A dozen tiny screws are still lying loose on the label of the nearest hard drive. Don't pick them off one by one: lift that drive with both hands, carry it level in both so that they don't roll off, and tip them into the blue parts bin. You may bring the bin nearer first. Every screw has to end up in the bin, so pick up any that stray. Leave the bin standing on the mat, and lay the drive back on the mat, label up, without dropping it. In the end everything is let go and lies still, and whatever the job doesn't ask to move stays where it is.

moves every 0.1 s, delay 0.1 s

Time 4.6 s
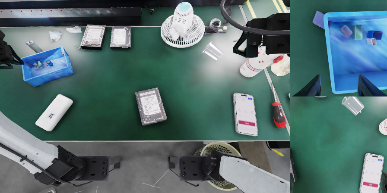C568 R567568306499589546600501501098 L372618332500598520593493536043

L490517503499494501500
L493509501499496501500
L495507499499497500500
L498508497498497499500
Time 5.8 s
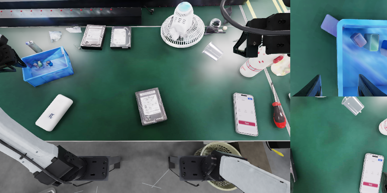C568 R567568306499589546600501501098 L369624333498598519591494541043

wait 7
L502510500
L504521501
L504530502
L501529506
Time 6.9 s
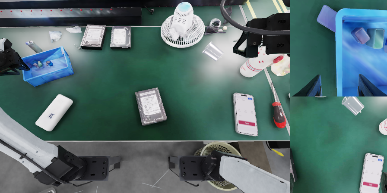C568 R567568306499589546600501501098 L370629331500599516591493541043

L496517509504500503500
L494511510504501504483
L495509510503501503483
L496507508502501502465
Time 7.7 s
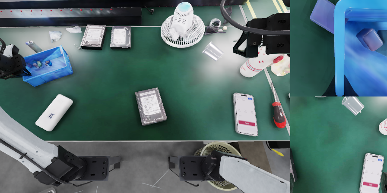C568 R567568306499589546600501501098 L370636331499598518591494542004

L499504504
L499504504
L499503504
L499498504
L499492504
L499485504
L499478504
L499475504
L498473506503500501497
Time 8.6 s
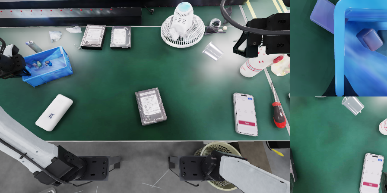C568 R567568306499589546600501501098 L370635331498599516591495542004

L499477506503501500497
L500481506504501500497
L500484506504501500497
L501486506504501500497
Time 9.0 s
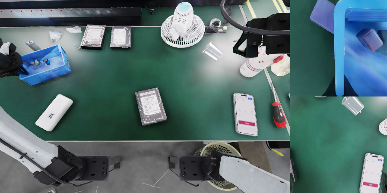C568 R567568306499589546600501501098 L370632331498599516591495542004

L501486506504501500497
L501486506504501500497
L500486506504501501497
L500487506504501501497
L500488505503500501497
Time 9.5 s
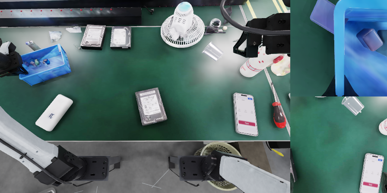C568 R567568306499589546600501501098 L370632331498599516591495542004

L500489505503500501497
L500490504
L500493502
L501494501
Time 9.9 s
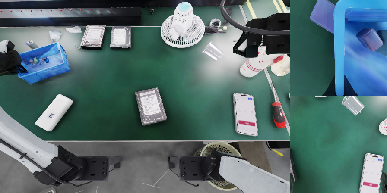C568 R567568306499589546600501501098 L369630332498598518591494541004

L500496501
hold
hold
L500503499
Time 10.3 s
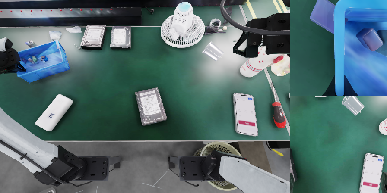C568 R567568306499589546600501501098 L370628333497598519591494541004

L500502499
L500503499
L500502499
L500502499
L500502499
L500502499
L500502499
L500502499
L503502499
L505502499
L513501499
L519497501501501500497
L529494501
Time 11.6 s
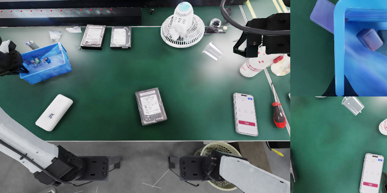C568 R567568306499589546600501501098 L373630331499599517591494540004

L534493502502501501497
L539495502502501501497
L540496502
L534498502501500502497
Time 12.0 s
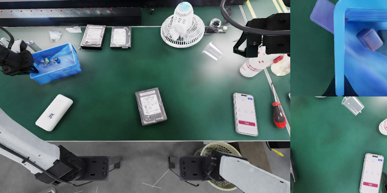C568 R567568306499589546600501501098 L385629331500598517593493537004

L533498502
L533498502501499503497
L536499500501499503497
L524499500
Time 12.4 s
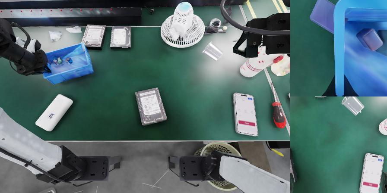C568 R567568306499589546600501501098 L401629331501598518594493534004

L524498501501498502497
L526499502501498502497
L534500500501498503497
L526500500
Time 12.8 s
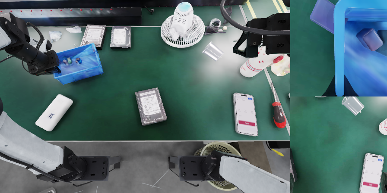C568 R567568306499589546600501501098 L411629330501598518594493533004

L528499501501499502497
L527499502501498502497
L533500500501498503497
L525500501501498503497
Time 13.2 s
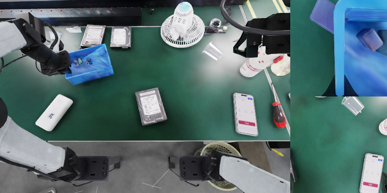C568 R567568306499589546600501501098 L421628330501598518595493531004

L527500501501498502497
L527500502501498502497
L533501500501498503497
L526500501501498503497
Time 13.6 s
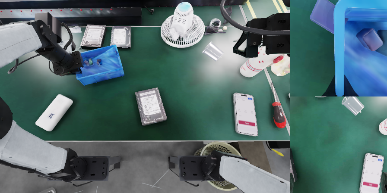C568 R567568306499589546600501501098 L435628329502598518596493529004

L527500501501498502497
L528500502501497502497
L532501501501497503497
L525501502501498503497
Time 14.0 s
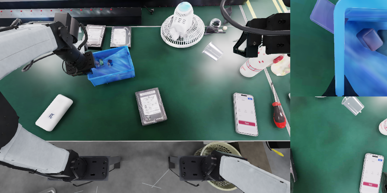C568 R567568306499589546600501501098 L446628329502598517596494527004

L527501501501498502497
L528502502502497503497
L531502502502497503497
L537503503502498503497
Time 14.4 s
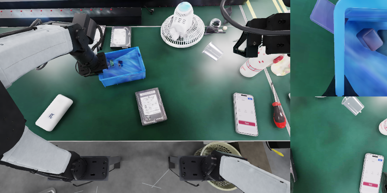C568 R567568306499589546600501501098 L458628327502598517597494525004

L538504504501498502497
L526504507501497502497
L523507509501497503497
L520511508501497503497
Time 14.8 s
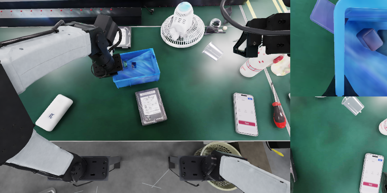C568 R567568306499589546600501501098 L470628326504598518597492522004

L515512508500497504497
L512515509501497504497
L509516511501497503497
L504515512502497503497
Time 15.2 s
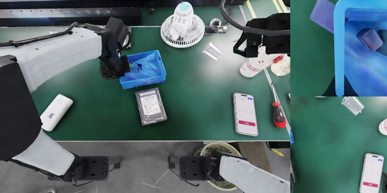C568 R567568306499589546600501501098 L475630325503599517597493523004

L501515511502498503497
L499514511502498503497
L498516509501499504496
L497520507500499504497
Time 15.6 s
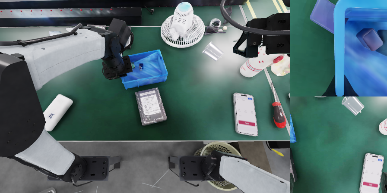C568 R567568306499589546600501501098 L477631327504598519597492523004

L496522505500499504497
L496523505500499504497
L496523504500499504497
L496520505500499504497
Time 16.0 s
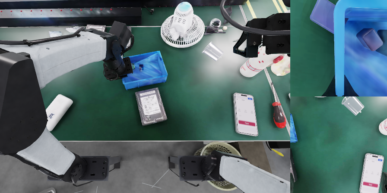C568 R567568306499589546600501501098 L477634327504598518597492523004

L496517505500499504497
L496514505500499504497
L496513505500499504497
L496513504500499504497
